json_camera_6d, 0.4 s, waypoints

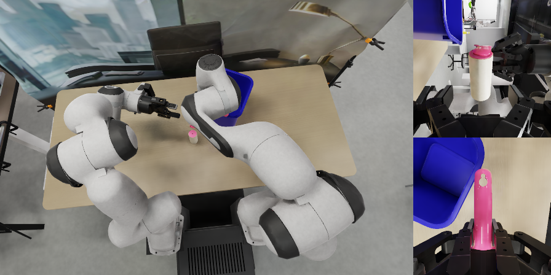R 15 -103 974, 2 35 94, 9 93 -35, 21. L -128 -111 989, 97 22 -11, -2 -35 -94, 75. Camera 1193, -2 -35 -94
{"right": {"position": [0.015, -0.103, 0.974], "rotation": [0.996, -0.092, 0.018, 0.092, 0.934, -0.346], "gripper": 0.021}, "left": {"position": [-0.128, -0.111, 0.989], "rotation": [0.247, -0.909, 0.335, -0.023, -0.351, -0.936], "gripper": 0.075}}

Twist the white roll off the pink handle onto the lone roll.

{"right": {"position": [0.015, -0.103, 0.974], "rotation": [0.996, -0.092, 0.017, 0.092, 0.933, -0.347], "gripper": 0.000}, "left": {"position": [-0.050, -0.094, 0.981], "rotation": [0.219, -0.919, 0.329, -0.018, -0.341, -0.940], "gripper": 0.075}}
